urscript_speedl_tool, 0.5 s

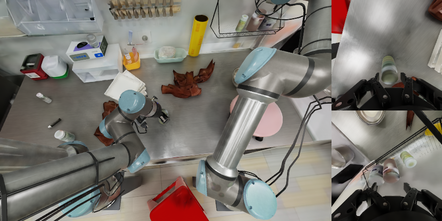R 555 414 840, 28 84 46, -87 2 49, 87. L -17 647 288, 32 91 27, -64 -1 77, 70. Camera 746, 0 90 43, 100 0 0

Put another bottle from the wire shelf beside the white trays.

speedl(in_tool([0.000, 0.000, 0.000, 0.00, 0.00, 0.00]), a=5) # right
rq_move(0) # right
speedl(in_tool([-0.015, 0.000, -0.048, 0.00, 0.00, 0.00]), a=5) # left
rq_move(52) # left
